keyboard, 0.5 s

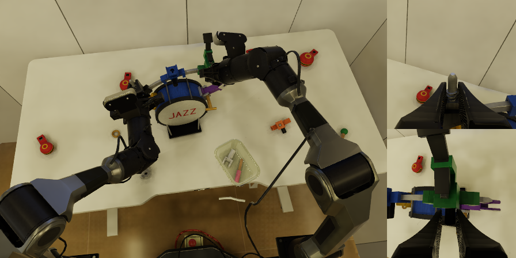R 47 633 457, -46 79 40, 88 37 29, 18. L -161 641 432, -19 16 97, 94 -27 23, 14. Camera 868, 0 90 43, 100 1 0

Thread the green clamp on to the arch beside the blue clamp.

R> a12 r3 s4 i1 q2 x1 L> x14
